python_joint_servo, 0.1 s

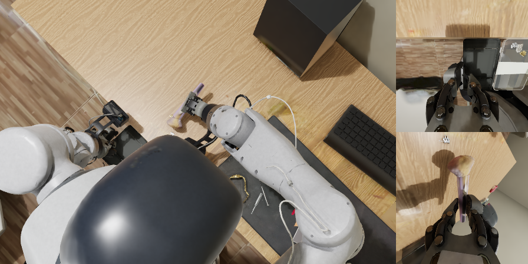R joints 10 -90 -39 -84 -109 -9 -12, 328 181 71, -5 65 -75, -33 70 63, 18. L joints 152 -53 -87 -138 63 27 -36, 108 275 -5, 37 -1 -93, 0 -100 1, 1. Camera 143 -32 1275, 12 12 -99, 70 -72 0
right.servo_j([0.170, -1.574, -0.680, -1.470, -1.907, -0.154, -0.201])
right.gripper.move(0.018)
left.servo_j([2.661, -0.919, -1.524, -2.412, 1.094, 0.467, -0.636])
left.gripper.move(0.001)

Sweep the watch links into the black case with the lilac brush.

right.servo_j([0.111, -1.665, -0.648, -1.256, -1.920, -0.148, -0.302])
right.gripper.move(0.000)
left.servo_j([2.681, -0.912, -1.562, -2.406, 1.070, 0.449, -0.631])
left.gripper.move(0.000)
